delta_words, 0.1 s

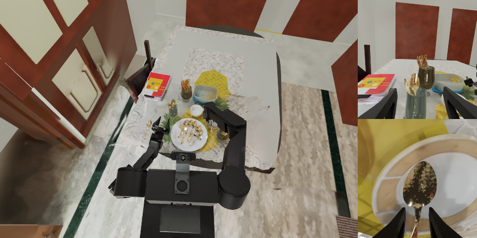R 252 1223 671, 21 97 -14, 98 -20 7, 28. L -81 1052 589, 29 -23 93, 94 -8 -32, 56. Camera 1248, 1 87 49, 100 -1 0

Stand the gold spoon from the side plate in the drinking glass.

R right 1 down 4 near 3 tipaway 0 close 1 L right 0 tipaway 0 open 1
